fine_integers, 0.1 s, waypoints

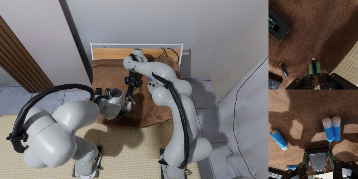R 535 25 14, -49 12 -86, -24 -97 0, 50. L 279 99 41, 0 0 -100, -79 -62 0, 10. Camera -121 -5 1112, 51 0 -86, 4 -100 2
53500,2483,1359,-29518,3614,7942,4982,27873,9880,4116,-28262,13700,80,969

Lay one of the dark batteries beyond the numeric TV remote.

53517,2466,1419,-29506,3521,7956,978,27919,9835,4195,-28172,13862,17,0
